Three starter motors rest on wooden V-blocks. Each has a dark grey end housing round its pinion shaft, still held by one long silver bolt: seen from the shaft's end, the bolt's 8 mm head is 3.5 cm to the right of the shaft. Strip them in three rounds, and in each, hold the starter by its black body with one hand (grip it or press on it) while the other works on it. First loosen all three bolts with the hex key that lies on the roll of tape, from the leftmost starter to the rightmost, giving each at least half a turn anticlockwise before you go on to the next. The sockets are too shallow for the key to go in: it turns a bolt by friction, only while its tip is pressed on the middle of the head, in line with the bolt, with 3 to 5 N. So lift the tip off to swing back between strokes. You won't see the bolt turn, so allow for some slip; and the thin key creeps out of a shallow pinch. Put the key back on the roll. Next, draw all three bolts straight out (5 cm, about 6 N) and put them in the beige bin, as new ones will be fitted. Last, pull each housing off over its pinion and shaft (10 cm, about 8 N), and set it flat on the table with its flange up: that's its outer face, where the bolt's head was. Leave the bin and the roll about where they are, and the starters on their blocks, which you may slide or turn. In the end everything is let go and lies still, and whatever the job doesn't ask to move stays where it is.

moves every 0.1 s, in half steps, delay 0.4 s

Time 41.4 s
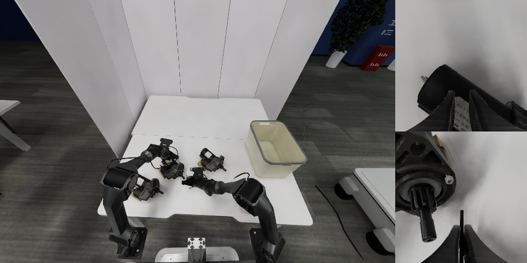C546 R487720359445565553584545531003 L456705389512588545597499475013

R491490515504502506497 L499528490494502501500
R491490517505502508497 L505522488494504502500
R491490517505502508497 L507522485494506502500
R491488515504502506497 L503522486494504502500
R491488511504500506497 L501522488494502502500
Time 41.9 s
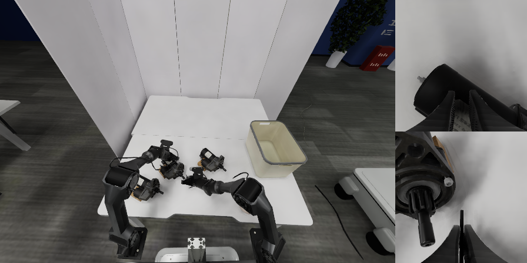C546 R487720360445564554584545531003 L456708389512588546597499475013

R491486509504500506497 L499522488494502502500
R493488509502500506497 L499522488494502502500
R493488509 L497522488494502502500
R493490507 L497522488494500501500
R494492504 L497520488494500501500
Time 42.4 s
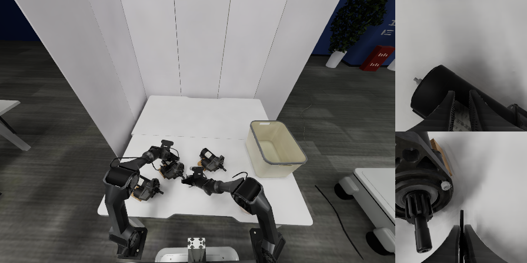C546 R486720361445563554583546530003 L457708389513588546596500473013

R496496500 L497520488494500502500
L497518488492500503500
L497518488492500501500
L497518488492500501500
R508508495500502498497 L497516488494500502500
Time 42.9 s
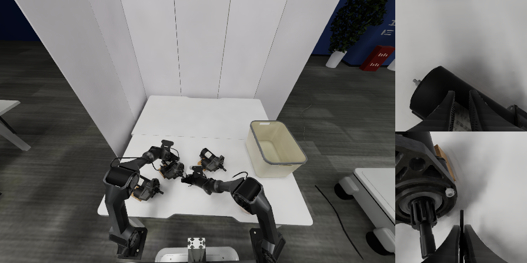C546 R486719362444561555582548531003 L457708389513588547596500473013

R515514493498506498497 L497516488494500501500
R513514493 L497514490494500501500
R511512493 L497516490494500501500
R505506494500500498497 L497516490494498501500
R501504494504496498497 L497514490494498501500
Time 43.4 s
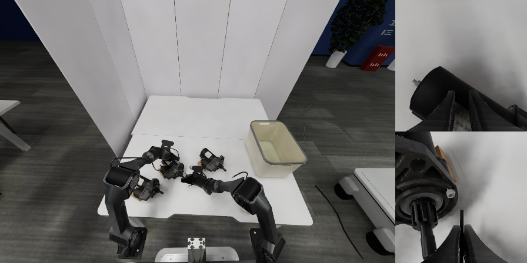C546 R486719362444561556582548530003 L457708389513587547596500472013

R492490503506494499497 L497516488494498501500
R483478511508494503497 L497514490494498501500
R481478512508496503497 L497514490494498501500
R483480509506496503497 L497516490494498501500
R489486507 L497514490494498501500
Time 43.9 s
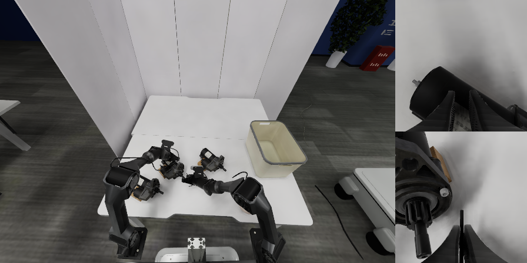C546 R487719362444561557583548530003 L457708389513587547596500472013

R493488507504498502497 L497514490494498501500
R492490505 L497516490494498501500
R492490505 L497514490494498501500
R492492505500500502497 L497514490494498501500
R494492504 L497514490494498501500
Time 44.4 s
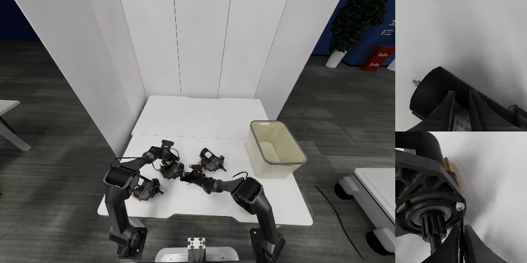C546 R483715365441557558581548534003 L457708389513587547596500472013

R494490504 L497514490494498501500
R494490504 L497514490494498501500
R494490504 L497514490494498501500
R494492504 L497514490
R494490502 L497514490
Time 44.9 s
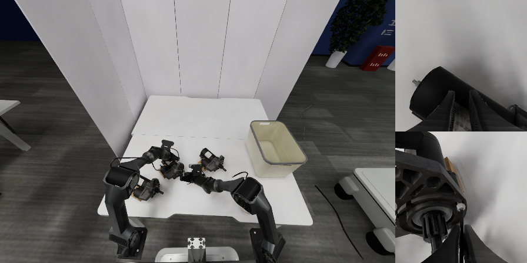C546 R483716364442557557581548534003 L457708389513587547596500472013

R494490504 L497514490
R494492504 L497514490494498501500
R494492502 L497514490494498501500
R499492506517490489497 L497514490494498501500
R501492508530480473497 L497514490
R503492510541470462497 L497514490
R503492512545468458497 L497514490
R503492512545466458497 L497514490
R503492512546466456497 L497514490
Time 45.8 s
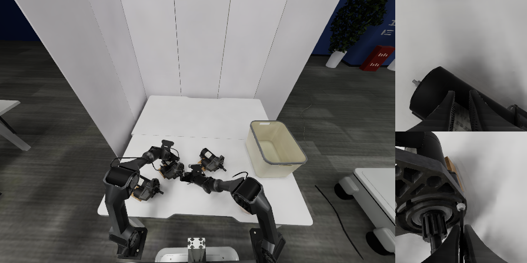C546 R484716365442558557582541541003 L457708389513587547596500472013

R503490512544466456497 L497514490494498501500
R503490512544466456497 L497514490494498501500
R503490512544466456497 L497514490
R501488512544464456497 L497514490
R517514493525476466497 L497514492
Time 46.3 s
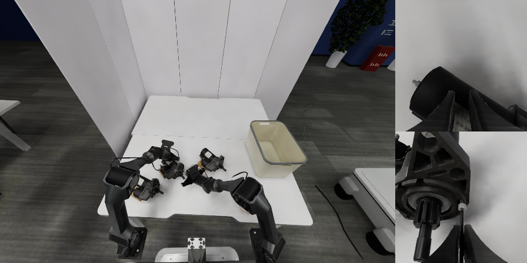C546 R485716366445559559573500568003 L457708389513587547596500472013

R534542473506488475497 L497514490
R529546465471518509497 L497514490
R523546460443544535497 L497514490
R509530469429562558497 L497514490
R502520476427568566497 L497514490
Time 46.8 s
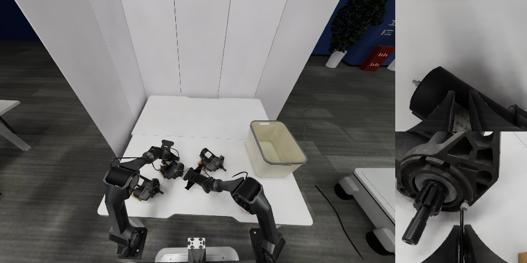C546 R487717366447559560552466579003 L457708389513587547596500472013

R499508484430570572497 L497514490
R495498490432570576497 L497514490
R490486501457546556497 L497514490
R483476509481522534497 L497514490
R485478509499506512497 L497514490
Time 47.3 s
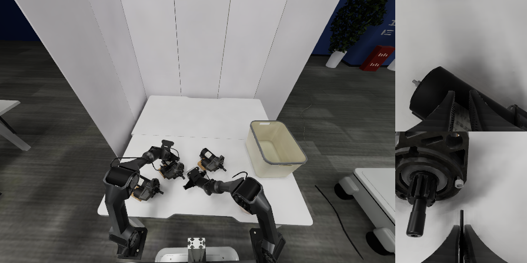C546 R488720362446563557581520555003 L457708389513587547596500472013

R487482507 L497514490
R492488505502500502497 L497514490
R496492504 L497514490
R498494502500500502497 L497514490
R496492502 L497514490
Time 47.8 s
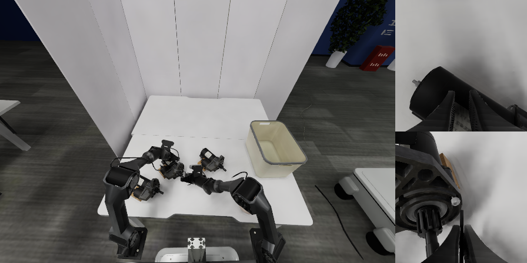C546 R484716364442558558581548533003 L457708389513587547596500472013

R496492502 L497514490
R496492502 L497514490
R496492502 L497514490
R494492501 L497514490
R496492500 L497514490
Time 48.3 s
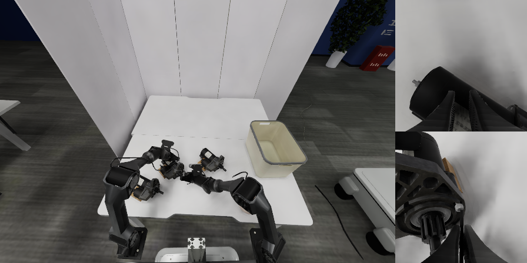C546 R484716365442557558581549532003 L457708389513587547596500472013

R496492502 L497514490
R496492502 L497514490
R496494502 L497514490
R500494504517488487497 L497514490
R503494508532478471497 L497514490
R505496508543468460497 L497514490
R505494510544466456497 L497514490
R505494510544466456497 L497514490
R505494510544466456497 L497514490
R505494510544466456497 L497514490
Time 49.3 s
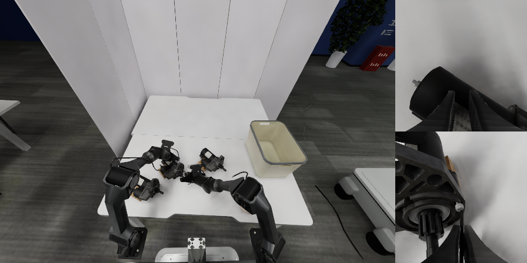C546 R484716365443558558582534546003 L457708389513587547596500472013

R505494510542466456497 L497514490
R505492510544466456497 L497514490
R503492512544466456497 L497514490
R519518490523476464497 L497514490
R536546471504488474497 L497514490
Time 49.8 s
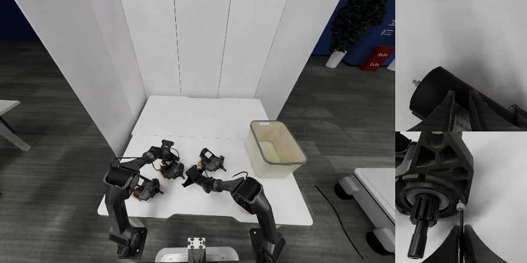C546 R486716366446559560570492571003 L457708389513587547596500472013

R531550463469518509497 L497514490
R525548458443542537497 L497514490
R511532467429562558497 L497514490
R504524472425568567497 L497514490
R500512482428570572497 L497514490
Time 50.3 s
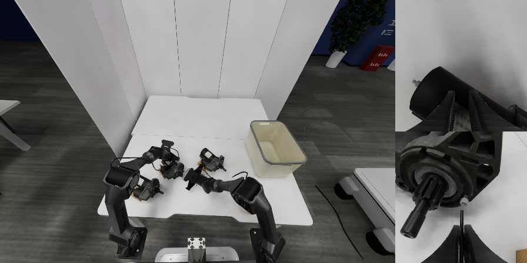C546 R488719365448561560554469578003 L457708389513587547596500472013

R497502488430572576497 L497514490
R492490499454548554497 L497514490
R487482507481524532497 L497514490
R487482507497504512497 L497514490
R490486505502500504497 L497514490
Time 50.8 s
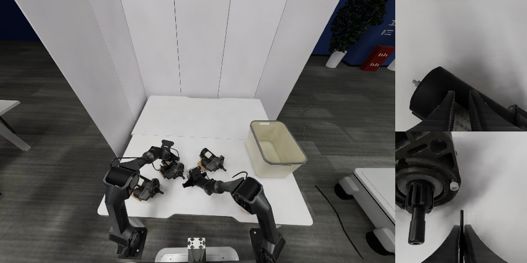C546 R487720363445561557583534544003 L457708389513587547596500472013

R496494500502498502497 L497514490
R498498500 L497514490
R498498500 L497514490
R498496502 L497514490
R498496500 L497514490
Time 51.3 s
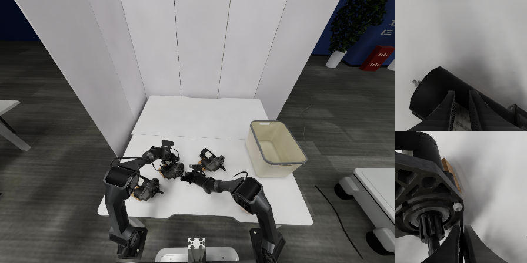C546 R484716365442557558581549533003 L457708389513587547596500472013

R498496500 L497514490
R498494500 L497514490
R498494502 L497514490
R498494502 L497514490
R498494500 L497514490
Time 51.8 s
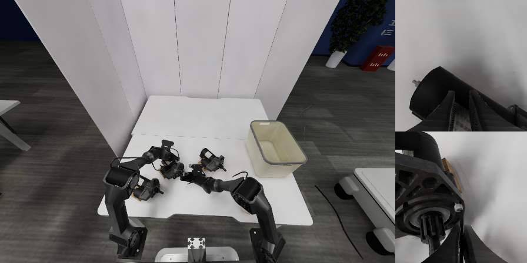C546 R484716365442557558581549533003 L457708389513587547596500472013

R498494500 L497514490
R498494502 L497514490
R500496504517490489497 L497514490
R504496506530480473497 L497514490
R507496507541470460497 L497514490
R507496507544466456497 L497514490
R507496507544466456497 L497514490
R505496508544466456497 L497514490
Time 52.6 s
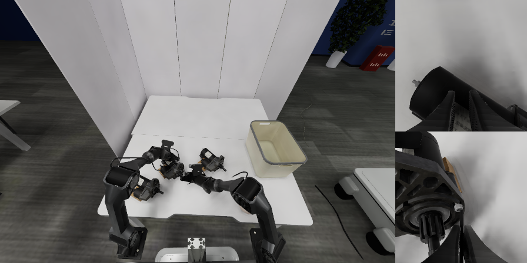C546 R484716365443558558582541540003 L457708389513587547596500472013

R505496508544466456497 L497514490
R505496508544466456497 L497514490
R505494508542464454497 L497514490
R503494510544464454497 L497514490
R519520488523476464497 L497514490
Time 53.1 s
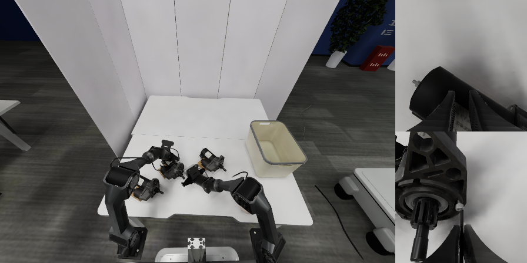C546 R485716366445559560574500567003 L457708389513587547596500472013

R536548469504488474497 L497514490
R529544465473518510497 L497514490
R517536464449542540497 L497514490
R504520474433560564497 L497514490
R498514476430564572497 L497514490
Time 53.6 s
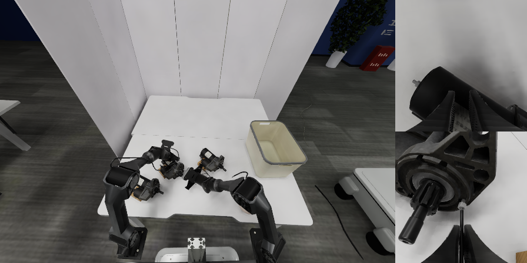C546 R487717366447559561552466578003 L457708389513587547596500472013

R498512478428566574497 L497514490
R500510482426568575497 L497514490
R493498493450546552497 L497514490
R488488501476522530497 L497514490
R488486505497504510497 L497514490
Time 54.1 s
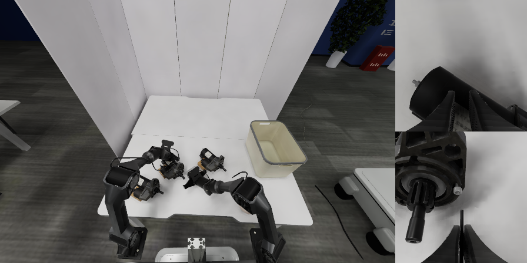C546 R487719363445560558581520555003 L457708389513587547596500472013

R490490503 L497514490
R494494501500500502497 L497514490
R498498498 L497514490
R498498498500500500497 L497514490
R496496500 L497514490
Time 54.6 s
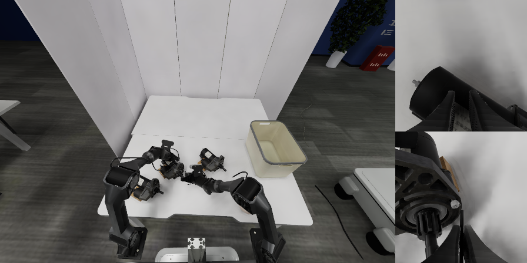C546 R484716365442556559581549533003 L457708389513587547596500472013

R496496498 L497514490
R496496498 L497514490
R496496500 L497514490
R496496500 L497514490
R496496500 L497514490
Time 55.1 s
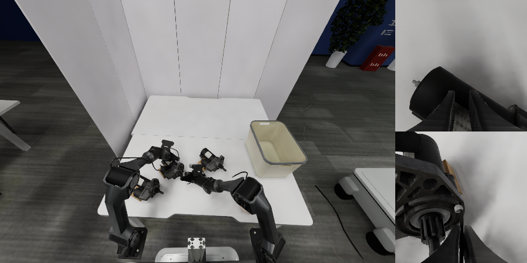C546 R484716365442557559581549533003 L457708389513587547596500472013

R498496500 L497514490
R498496498 L497514490
R496496500 L497514490
R500496502515488487497 L497514490
R502498504530478471497 L497514490
R504498506541468460497 L497514490
R504496506544466456497 L497514490
R505496508544466456497 L497514490
R504498506544466454497 L497514490
R505496508544466454497 L497514490
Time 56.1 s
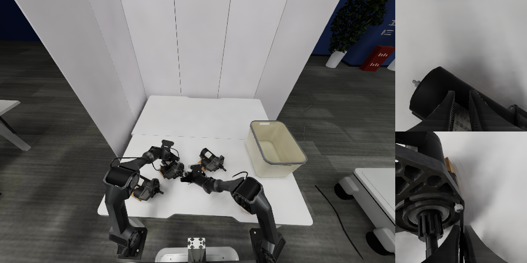C546 R484716365443557559582534547003 L457708389513587547596500472013

R505496508544466454497 L497514490
R505496508544464454497 L497514490
R503494508544464454497 L497514490
R519520488523476464497 L497514490
R536548469504488474497 L497514490
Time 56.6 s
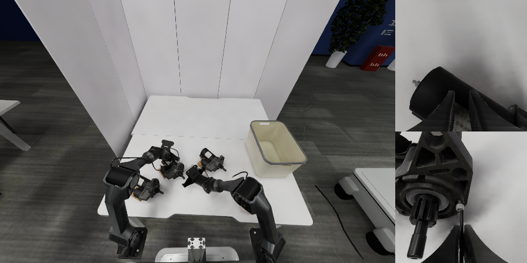C546 R486716366445558560569491571003 L457708389513587547596500472013

R529546465471518511497 L497514490
R517538466447542541497 L497514490
R504522474433558564497 L497514490
R500516476428564570497 L497514490494498501500
R500514478426566573497 L497514490
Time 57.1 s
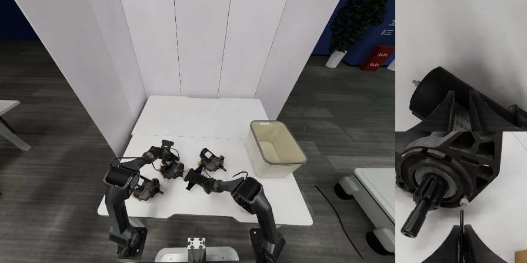C546 R488719365448560560554468578003 L457708389513587547596500472013

R502514480424568575497 L497514490
R495502490450546552497 L497514490
R488490501476522530497 L497514490
R488488503495504510497 L497514490
R490490501 L497514490
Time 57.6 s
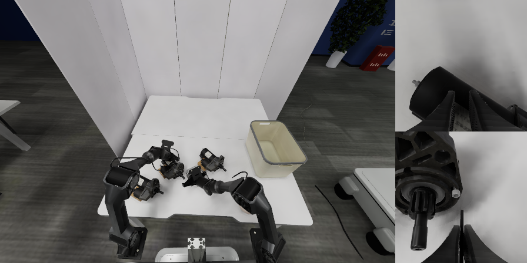C546 R487718363444559558582534546003 L457708389513587547596500472013

R496496498500500500497 L497514490
R498500498500500500497 L497514490
R498500498 L497514490
R496496500 L497514490
R496496500 L497514490
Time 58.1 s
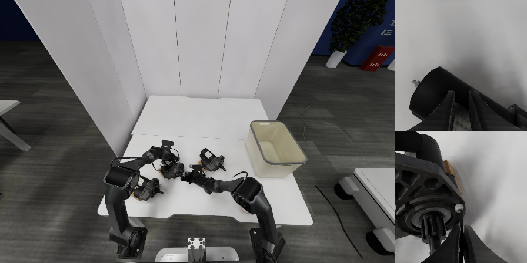C546 R484715365441555559580549534003 L457708389513587547596500472013

R498498500 L497514490
R498496500 L497514490
R498496500 L497514490
R498496500 L497514490
R498496500 L497514490
R498496500 L497514490
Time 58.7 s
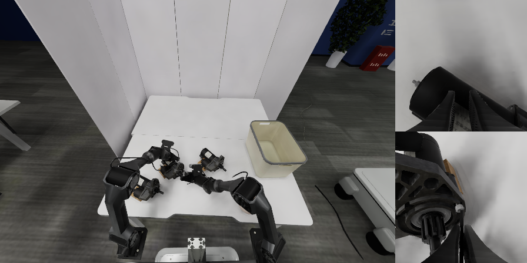C546 R484715365441556558580549534003 L457708389513587547596500472013

R498496500 L497514490
R500498502517490487497 L497514490
R504498504530478471497 L497514490
R506498505541470460497 L497514490
R506500505544466456497 L497514490
R507498507544464454497 L497514490
R507498507544464454497 L497514490
R507498507544466454497 L497514490
R507498509544466454497 L497514490
R507496509544466454497 L497514490
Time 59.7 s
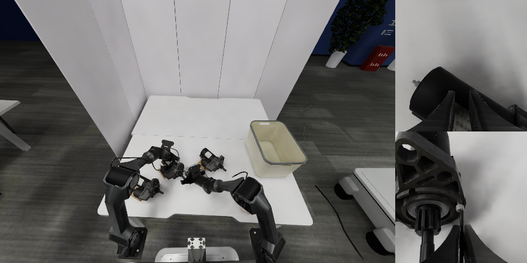C546 R485716366443557559579517559003 L457708389513587547596500472013

R507496509544466454497 L497514490
R521522490525476464497 L497514490
R537550469504488472497 L497514490
R529548465471518511497 L497514490
R519540466445540541497 L497514490
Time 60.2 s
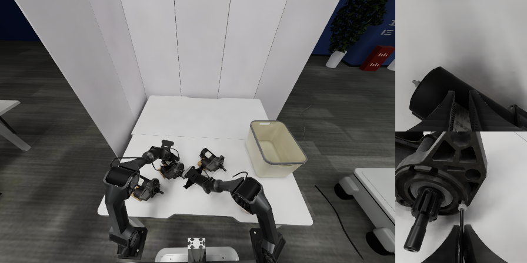C546 R486716366446558561559474577003 L457708389513587547596500472013

R508526473431558564497 L497514490
R502520476426564571497 L497514490
R504518478424566573497 L497514490
R504518480422568575497 L497514490
R497506490448544553497 L497514490
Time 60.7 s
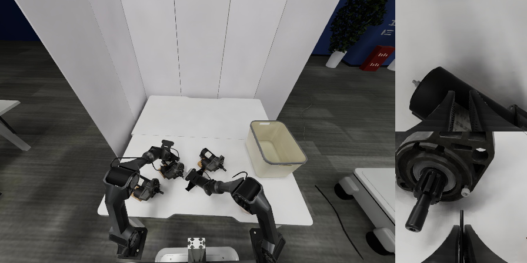C546 R488718364446559560569491571003 L457708389513587547596500472013

R490494499474520528497 L497514490
R490492501495502508497 L497514490
R492494501 L497514490
R498502498500498500497 L497514490
R500504498 L497514490
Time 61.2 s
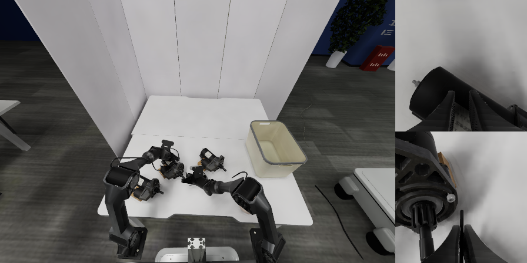C546 R485717364442557559581548533003 L457708389513587547596500472013

R500500498 L497514490
R498498500500500500497 L497514490
L497514490
L497514490
L497514490
L497514490
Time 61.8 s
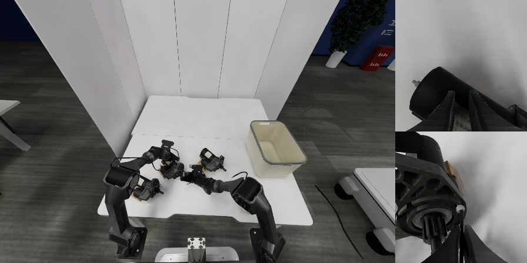C546 R484715365441555559580549534003 L457708389513587547596500472013

L497514490
L497514490
L497514490
L497514490
R502500502515488485497 L497514490
R504500506530478469497 L497514490
R506500505539470459497 L497514490
R507500507542466454497 L497514490
R507500507544466454497 L497514490
R507500507544466454497 L497514490
R509500509544466454497 L497514490
R509498509542466454497 L497514490
